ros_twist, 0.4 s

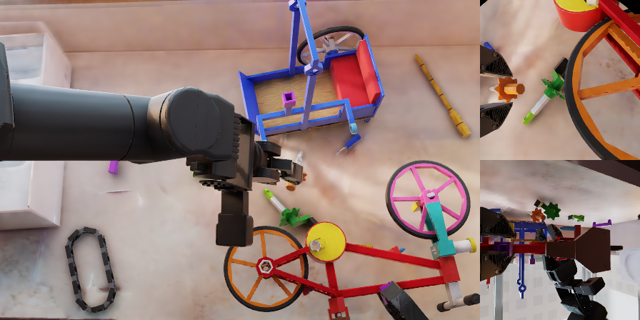R 226 -172 116, 80 60 0, 0 0 100, 18. L 419 -21 66, 11 -37 -92, 11 93 -36, 35. Camera 159 0 909, 32 6 -94, 2 -100 -6

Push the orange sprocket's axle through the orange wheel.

right_twist: {linear: {x: 0.000, y: 0.000, z: 0.000}, angular: {x: 0.00, y: 0.00, z: 0.00}}
right_gripper: {position: 0.000}
left_twist: {linear: {x: 0.003, y: 0.001, z: -0.005}, angular: {x: 0.00, y: -0.02, z: 0.00}}
left_gripper: {position: 0.036}
